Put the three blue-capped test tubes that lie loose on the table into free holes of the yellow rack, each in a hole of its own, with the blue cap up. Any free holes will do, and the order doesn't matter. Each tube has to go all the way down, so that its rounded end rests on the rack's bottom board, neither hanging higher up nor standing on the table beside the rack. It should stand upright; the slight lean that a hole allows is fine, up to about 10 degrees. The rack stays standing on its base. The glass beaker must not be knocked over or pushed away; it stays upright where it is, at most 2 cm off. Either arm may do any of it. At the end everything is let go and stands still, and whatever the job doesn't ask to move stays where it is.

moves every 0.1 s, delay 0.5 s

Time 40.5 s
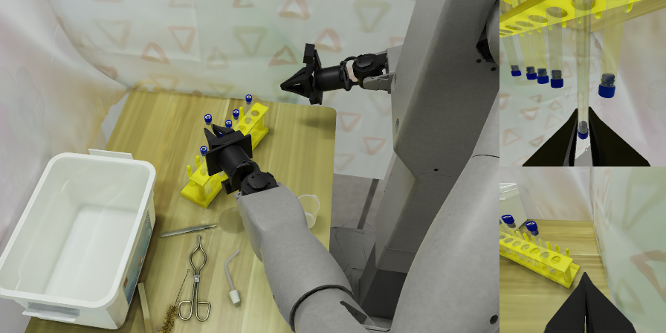C552 R518719484408536515515496599000e675683460 L476700431451511586413500450014e534655288

L503529502
L505534501
L503532501
L501527500
L499520500
L498515500
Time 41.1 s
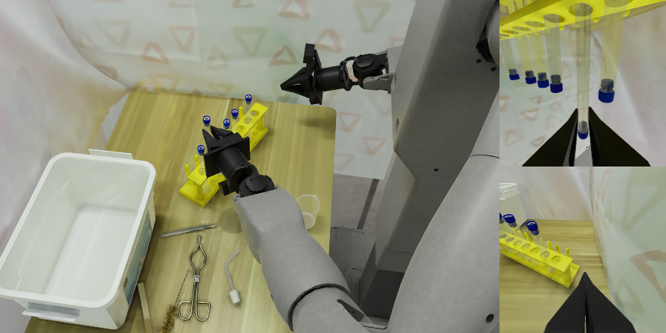C552 R518719484408536515515496599000e675683460 L475704432450509586413499450014e534657290

L499508500
L500503500
hold
hold
hold
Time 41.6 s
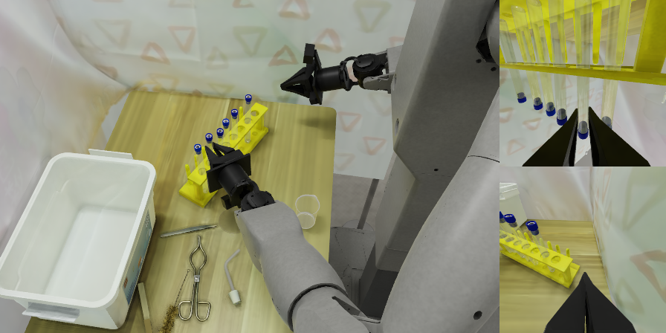C552 R518719484408535515515496599000e675683460 L475716432450510586413499450014e535661293

hold
L501500500500500500514
L501500500500500500510
L500500500500499500507
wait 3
L505497490
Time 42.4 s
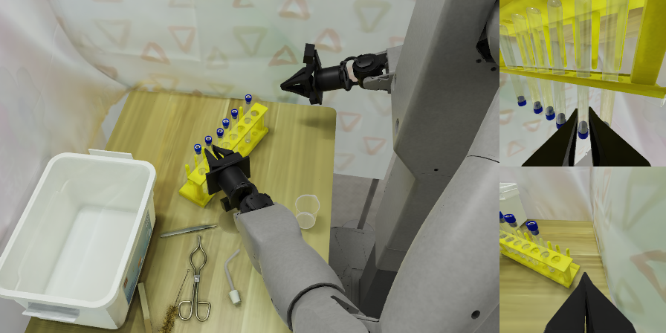C552 R518719484408535515515496599000e675683460 L475717432450510586413499450023e535662294

L510495480
L512483472501501497537
L508477463500500494537
L507477463500499497523
L511480469499500501505
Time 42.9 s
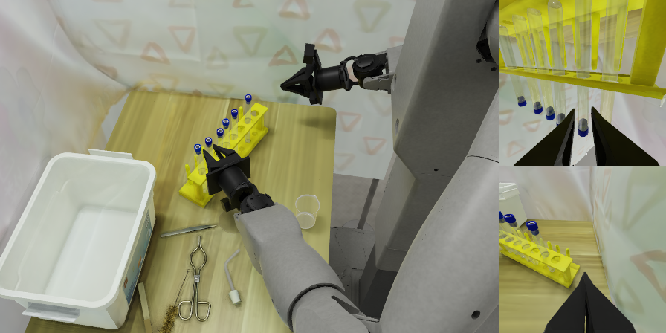C552 R518719484408535515515496599000e675683460 L475717432450510586414499450023e536661292

L512488478499500504500
L514492485499500505500e515494487
L509497493
L506501497
hold
